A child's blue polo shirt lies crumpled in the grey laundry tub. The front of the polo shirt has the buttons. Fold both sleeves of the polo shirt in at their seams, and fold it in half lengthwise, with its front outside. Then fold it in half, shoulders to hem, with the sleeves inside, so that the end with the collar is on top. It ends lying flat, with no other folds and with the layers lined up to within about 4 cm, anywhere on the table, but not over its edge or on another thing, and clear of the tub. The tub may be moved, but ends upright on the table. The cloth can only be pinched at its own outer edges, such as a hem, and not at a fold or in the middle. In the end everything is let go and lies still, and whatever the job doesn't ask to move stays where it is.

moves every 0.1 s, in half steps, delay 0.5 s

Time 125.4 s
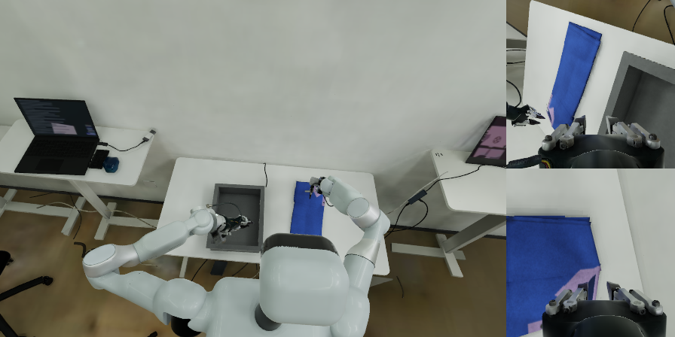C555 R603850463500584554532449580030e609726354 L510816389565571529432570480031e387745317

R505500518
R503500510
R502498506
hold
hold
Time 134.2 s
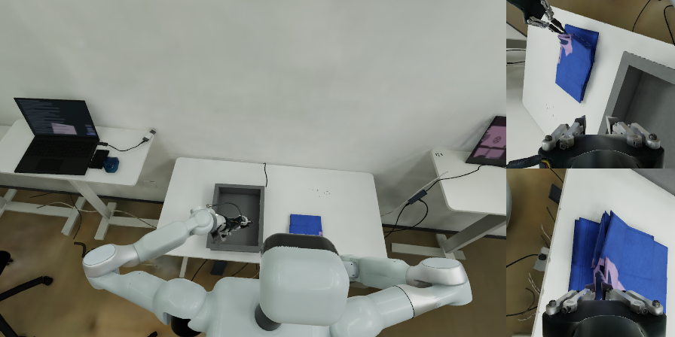C555 R587854369474584547495450587011e653719302 L510816389565571529432570480031e387745317

R513514485496502498516
R508504499498500498505
R506502502
R502500504
hold
R504458504
R510416505
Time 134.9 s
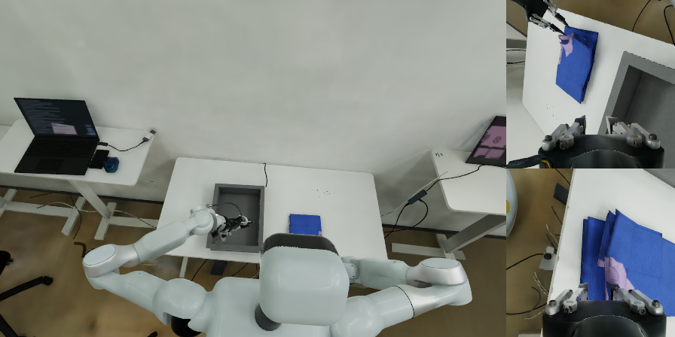C555 R589856366474586544495453588029e653719302 L510816389565571529432570480031e387745317

R528396524
R547400537506504502500
R559404542506504502500e506554349
R557402542504504504500
R540440527504506502500
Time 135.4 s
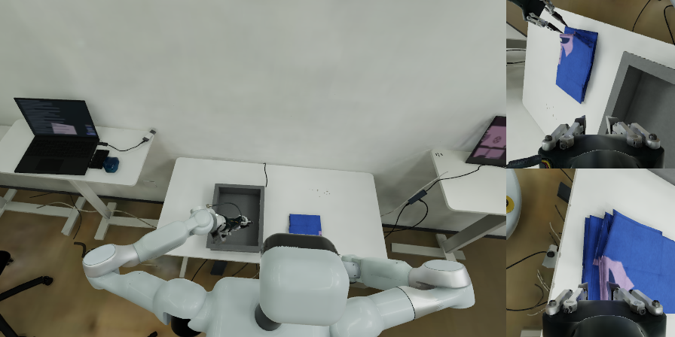C555 R590852365475587543493455589029e654719297 L510816389565571529432570480031e387745317

R519476517504506500500
R502496502e499510490
Re499510492
R496496502
hold
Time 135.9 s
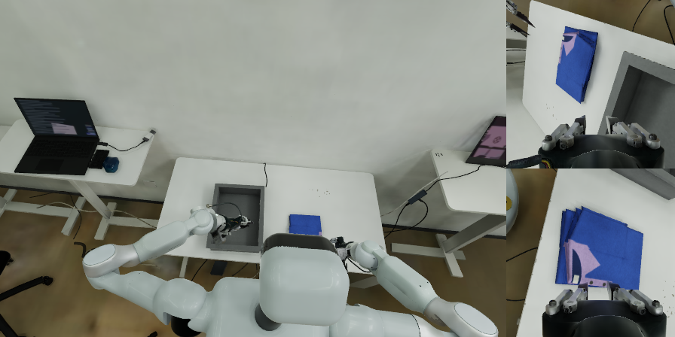C555 R601830371475587543493454589029e657723268 L510816389565571529432570480031e387745317

hold
hold
hold
hold
hold
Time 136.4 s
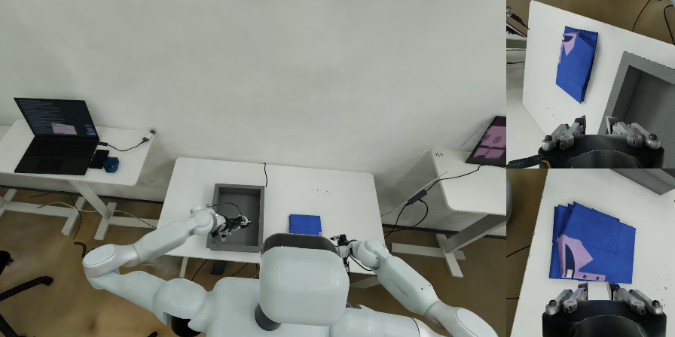C555 R602829373476586545495453588029e657725265 L510816389565571529432570480031e387745317

hold
hold
hold
hold
hold
